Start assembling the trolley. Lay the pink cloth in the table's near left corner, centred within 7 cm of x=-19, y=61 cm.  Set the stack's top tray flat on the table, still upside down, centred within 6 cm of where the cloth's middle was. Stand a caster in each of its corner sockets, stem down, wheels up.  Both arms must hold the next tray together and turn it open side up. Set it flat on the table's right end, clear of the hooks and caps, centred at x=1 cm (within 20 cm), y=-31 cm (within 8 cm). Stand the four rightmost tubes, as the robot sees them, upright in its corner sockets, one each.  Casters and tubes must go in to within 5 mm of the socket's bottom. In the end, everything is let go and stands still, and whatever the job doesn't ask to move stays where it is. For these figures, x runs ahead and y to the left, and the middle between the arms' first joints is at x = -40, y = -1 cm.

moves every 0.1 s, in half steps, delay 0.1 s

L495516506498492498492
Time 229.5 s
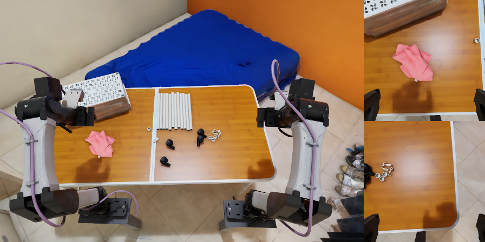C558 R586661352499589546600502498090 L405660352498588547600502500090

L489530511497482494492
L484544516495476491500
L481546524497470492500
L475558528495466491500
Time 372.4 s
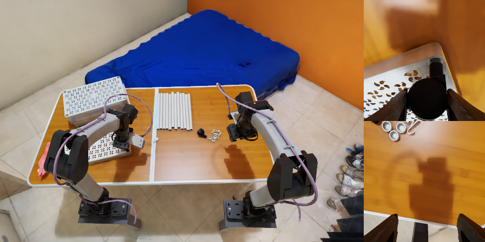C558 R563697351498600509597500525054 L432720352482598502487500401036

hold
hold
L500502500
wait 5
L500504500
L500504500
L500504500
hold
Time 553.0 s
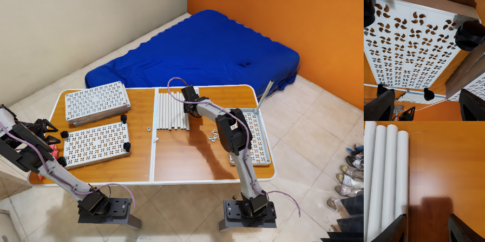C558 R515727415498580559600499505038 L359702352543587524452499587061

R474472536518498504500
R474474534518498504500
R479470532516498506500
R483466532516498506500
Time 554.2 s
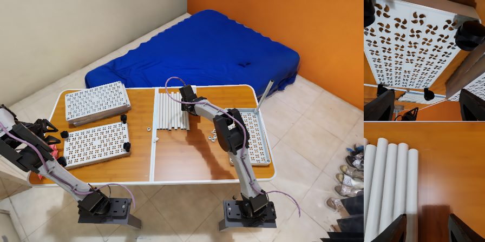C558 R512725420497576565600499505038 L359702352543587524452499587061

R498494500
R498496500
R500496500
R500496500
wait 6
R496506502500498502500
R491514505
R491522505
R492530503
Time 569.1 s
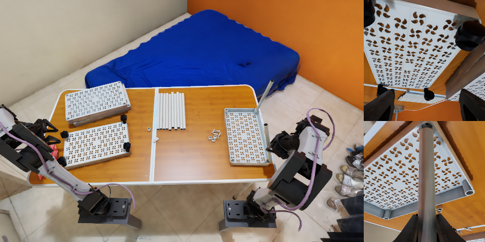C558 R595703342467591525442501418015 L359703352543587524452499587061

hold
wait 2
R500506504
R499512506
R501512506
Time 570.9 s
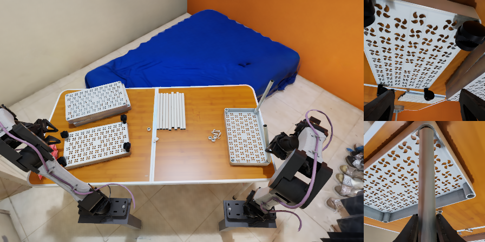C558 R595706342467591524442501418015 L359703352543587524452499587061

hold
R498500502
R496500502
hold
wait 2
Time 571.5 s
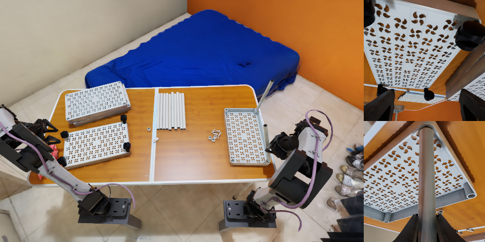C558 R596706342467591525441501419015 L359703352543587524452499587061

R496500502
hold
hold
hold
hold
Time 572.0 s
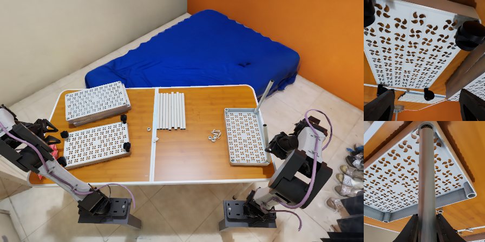C558 R595706343467591524442501419015 L359703352543587524452499587061

hold
R500502498
R498506498
R498508498
R500508500
R500506500
R498508500
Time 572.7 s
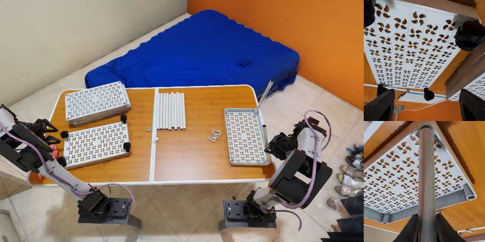C558 R595707342467591524442501419015 L359703352543587524452499587061

R496508500
R494508499
R494508499
R492508499
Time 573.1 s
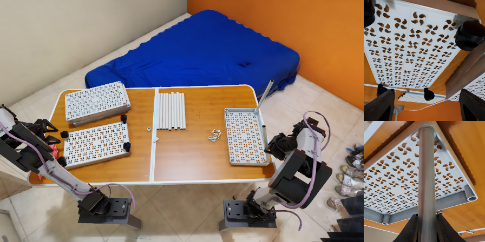C558 R595708343467591525442501419015 L359703352543587524452499587061

R492508499
R492508499
R492508499
R492508499
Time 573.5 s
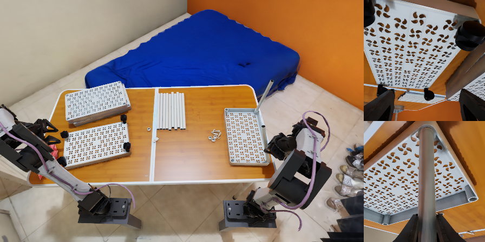C558 R595708343468591525441501419015 L359703352543587524452499587061

R492508499
R492508499
R492508499
R492508499
R490500495509494513490
R489492493517488526490
R495488487527488535490
R500488484530488541490
R506488483530490543490
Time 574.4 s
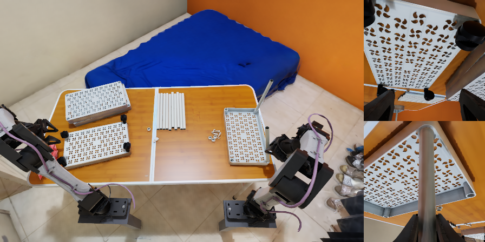C558 R596707341460586531442502418015 L359703352543587524452499587061

R508490481530490543490
R512494481526492539490
R512496483523492532490
R509496487518494524490
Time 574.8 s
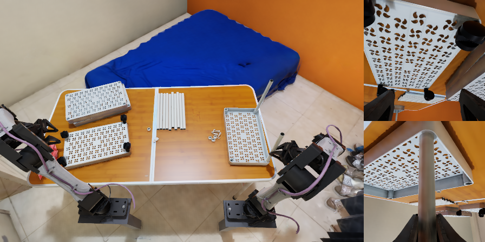C558 R600707338444572541441501419015 L359703352543587524452499587061

R509494491512496515490
R509492495509500509490
R510492499505502507490
R510496499503502506490
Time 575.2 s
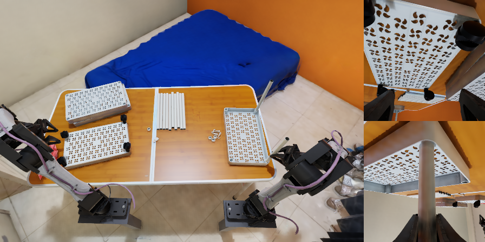C558 R601709337439566543443501418015 L359703352543587524452499587061

R508500501
R506500499
R504504498
R504504498
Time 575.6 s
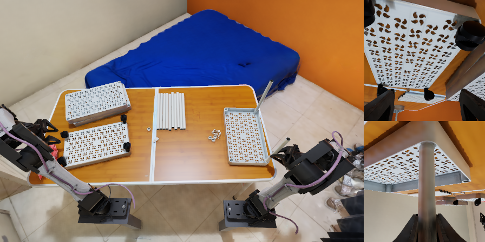C558 R601709337438565544443500418015 L359703352543587524452499587061

R504502498
R504502498
R504502498
R504504498
R504502498
R502504500
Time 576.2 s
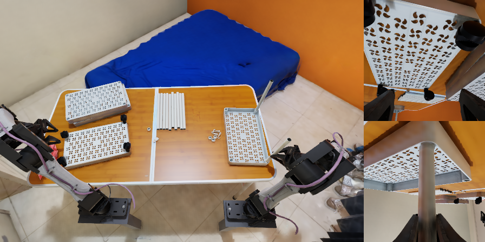C558 R602709337437563545442500419015 L359703352543587524452499587061

R502504498
R504504498
R504504498
R502500500498498498524
R502500500496498498524
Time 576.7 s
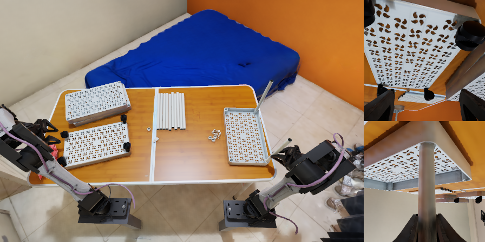C558 R602709337437563545442500419015 L359703352543587524452499587061

R506498497496500498519
R507492495
R520488484
R531484475
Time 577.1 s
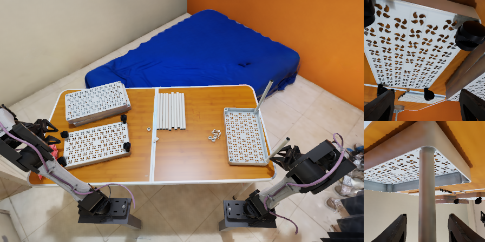C558 R602710337437564545442500419038 L359703352543587524452499587061

R537480452
R533478435
R510474439494490495500
R493470451493482489500
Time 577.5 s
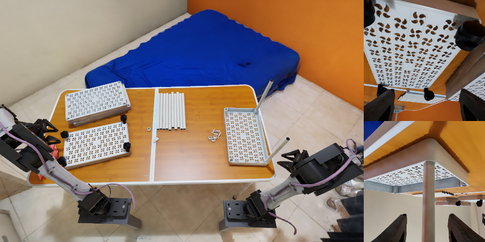C558 R610709331440565547440502420038 L359703352543587524452499587061

R482466462492476483500
R481460466492476477500
R484448464493474467500
R484442462492472459500
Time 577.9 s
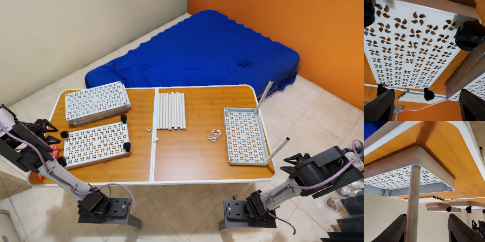C558 R610708326441569541446504416038 L359703352543587524452499587061

R484438460493470455500
R484438458491470453500
R484440458489470455500
R484442458489470455500
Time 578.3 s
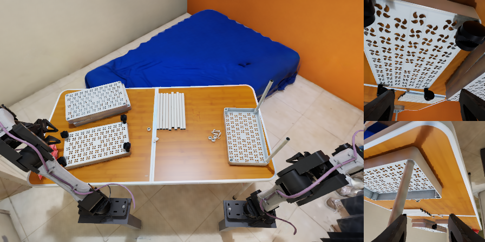C558 R609700320455583532461514409038 L359703352543587524452499587061

R483444466491468455500
R481448470491466455500
R478452480492464457500
R477454488494462457500
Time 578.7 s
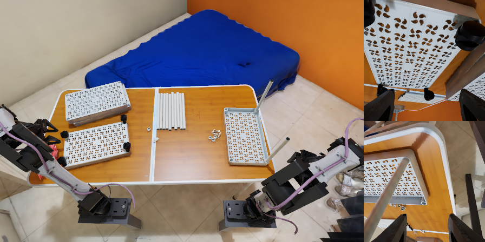C558 R606693317471593524479518404038 L359703352543587524452499587061

R476456496496460459500
R476458502498458462500
R473460505500456464500
R473462509501456466500
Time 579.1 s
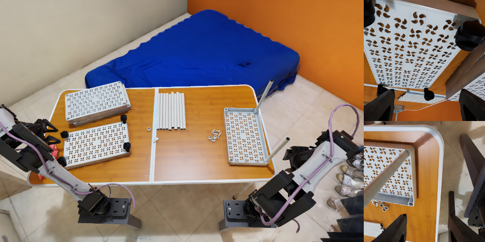C558 R602688318483597517505518402038 L359703352543587524452499587061

R474466513505458468500
R478468514507462471500
R485472512507470475500
R491472511506476477500
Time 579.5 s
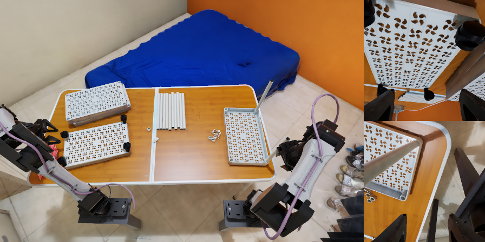C558 R597686320489598515527518405038 L359703352543587524452499587061

R495474512508480479500
R495474512510482481500
R495474514512484481500
R495474514512484483500
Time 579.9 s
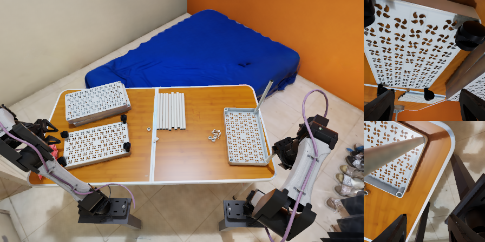C558 R594685322492599514541516410038 L359703352543587524452499587061

R497474514512486483500
R503476512512490485500
R505478509511496487500
R507478507509498487500
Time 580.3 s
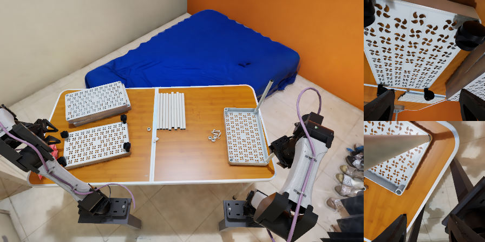C558 R592684323493599514547515413038 L359703352543587524452499587061

R507478507509498489500
R507478507511500489500
R508480505511500489500
R506484505509500491500
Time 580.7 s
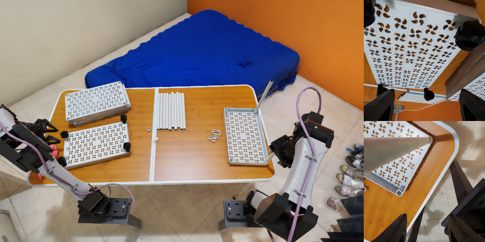C558 R592683323495599515548515414038 L359703352543587524452499587061

R504488502505500494500
R502494504
R502500502
hold
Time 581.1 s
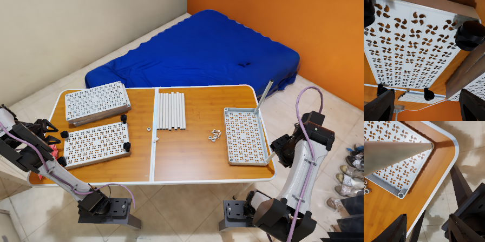C558 R593681323499598519549517415038 L359703352543587524452499587061

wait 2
R485498512502486496500
R471494525505470490500
R460488540508458485500
R457484544512456483500
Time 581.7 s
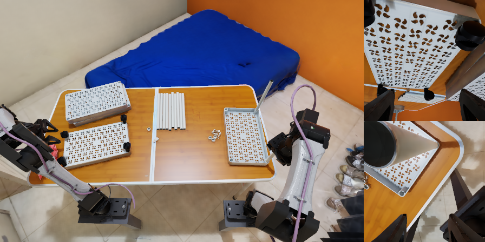C558 R591681325499598519556516418038 L359703352543587524452499587061

R456482552514454481500
R456482556516454482500
R453482564516454482500
R451482569518456484500
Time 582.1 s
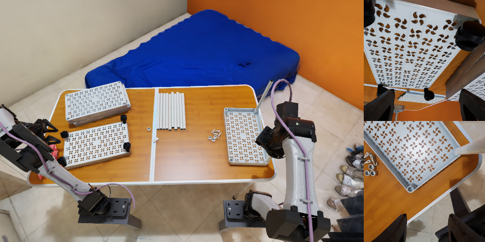C558 R581679333501597525578515439038 L359703352543587524452499587061

R468486555513470487500
R466484557515472488500
R462482560518472486500
R456482560517470488500
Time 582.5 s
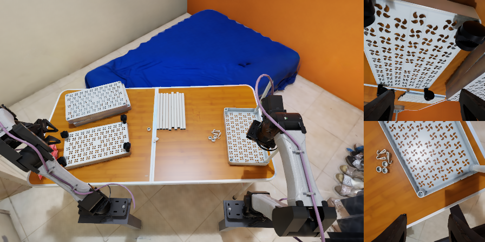C558 R574678341501595530589513456038 L359703352543587524452499587061

R453482566519472488500
R453480568521474488500
R444478575523472488500
R462482558519480492500
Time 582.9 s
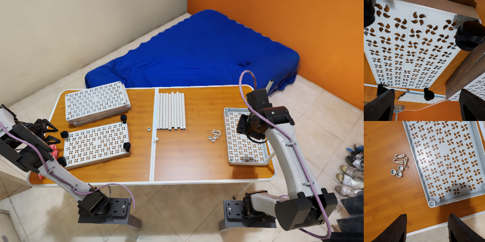C558 R565676350501593537595510472038 L359703352543587524452499587061

R462482560521484492500
R455480562521484492500
R440478572523480490500
R451480565521482492500
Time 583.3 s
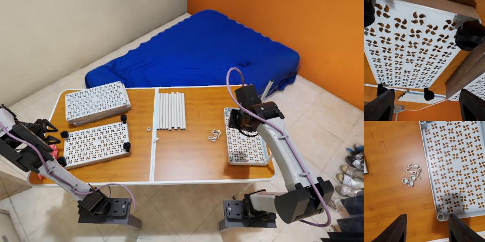C558 R557675358500590544598509483038 L359703352543587524452499587061

R453484566521486494500
R451486567521488494500
R440486576523486494500
R451488565521488496500
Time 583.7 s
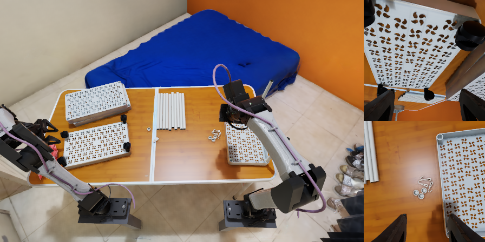C558 R549674366498587550599507492038 L359703352543587524452499587061

R453494568521490496500
R450496571521490496500
R438498580522490496500
R449498565518492498500
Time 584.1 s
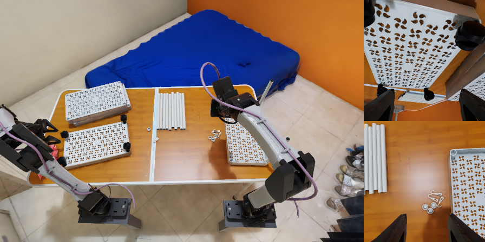C558 R541676375497583555600505498038 L359703352543587524452499587061

R453502566518494498500
R453506570518494498500
R444512579520494498500
R453512564516494500500
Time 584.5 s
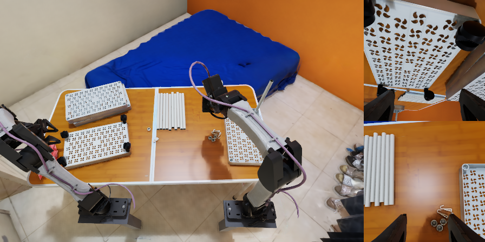C558 R534678382496581559600504501038 L359703352543587524452499587061

R456518560516496500500
R457518564516496502500
R450526573516496502500
R457522562514496499500
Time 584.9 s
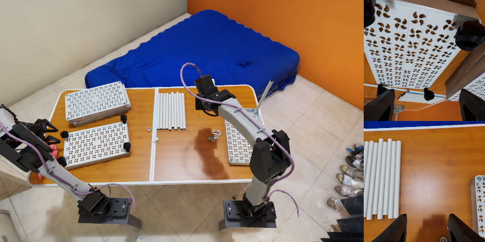C558 R526684391495578562600503504038 L359703352543587524452499587061

R460530558512498499500
R462532558512498501500
R457540566512498501500
R466534555510498501500
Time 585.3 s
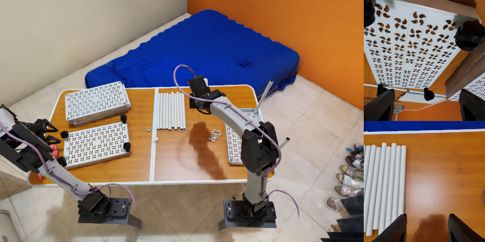C558 R521692399495577564600502505038 L359703352543587524452499587061

R466540553508498499500
R464540555508498499500
R459548564510498501500
R469542549508498501500
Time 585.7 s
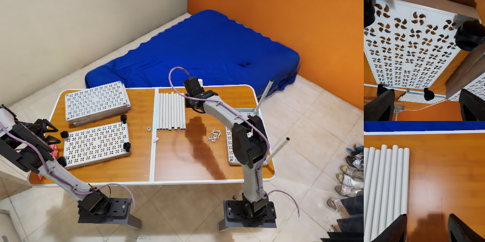C558 R516700406495577564600502506038 L359703352543587524452499587061

R469544549508498499500
R464542555510498501500
R457544564512498501500
R465540551508498501500
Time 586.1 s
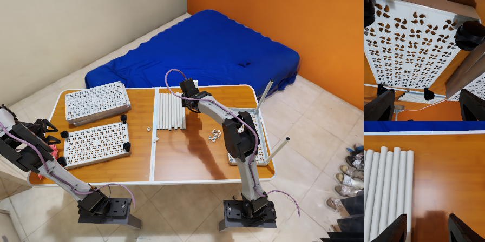C558 R512707412495576564600501506038 L359703352543587524452499587061

R476544536
R485540527
R488536523504500498500
R488536521
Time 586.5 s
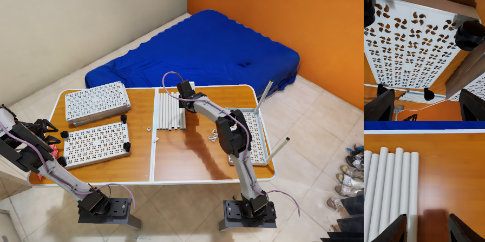C558 R508716417495576565600502506038 L359703352543587524452499587061

R488532519
R490526517
R490522515
R490520517
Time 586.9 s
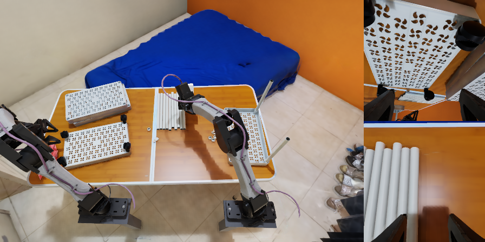C558 R507721418495576564600501506038 L359703352543587524452499587061

R490520515
R490522515
R493518513504498498500
R493512511
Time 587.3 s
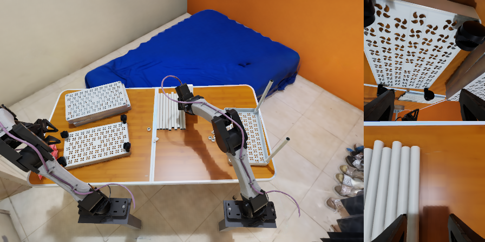C558 R507723419495576565600501506038 L359703352543587524452499587061

R495508512
R495504512
R495504512
R497506508
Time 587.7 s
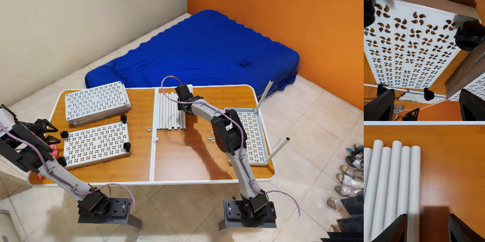C558 R507724420495576565600501507038 L359703352543587524452499587061

R498506504
hold
hold
hold
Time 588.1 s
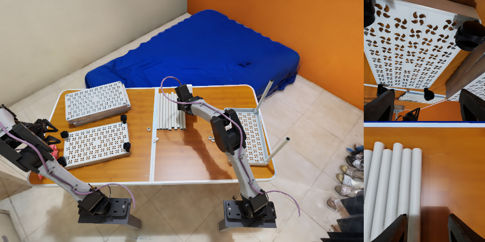C558 R506724420495575566600500507038 L359703352543587524452499587061

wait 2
R500504502
R499506506498502500500
R497504512
R494500516
R499514510500502500500
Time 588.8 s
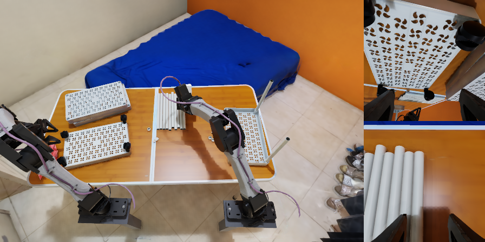C558 R505725422495574567600500507038 L359703352543587524452499587061

R504526502
R506534497
R507538495
R509538491
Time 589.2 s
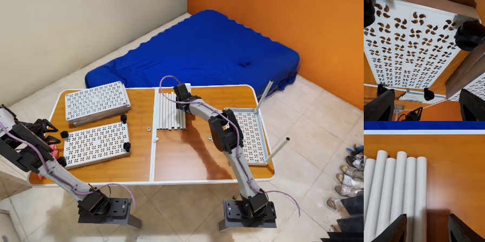C558 R504726424495573568600501507038 L359703352543587524452499587061

R509534491
R509532491
R507530493
R509532491494502499500
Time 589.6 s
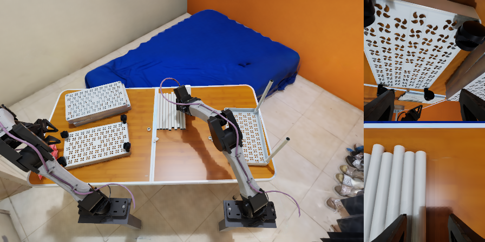C558 R504729424495573568600501507038 L359703352543587524452499587061

R509536491494502497500
R509530491494502497500
R509524491
R507516493
